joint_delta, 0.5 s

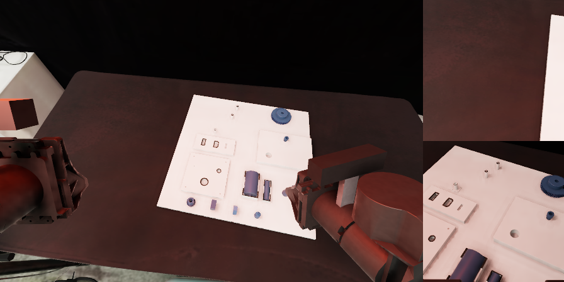R joints 21 76 48 -6 3 3, 356 -127 124, 80 23 -56, 27 -96 -1, 13. L joints 0 72 71 -41 -2 -1, 335 253 213, 74 3 -67, 3 -100 -1, 25. Camera 225 38 528, 53 0 -85, 1 -100 1

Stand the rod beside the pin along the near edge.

R520466420518519519487 L500500500500500500501
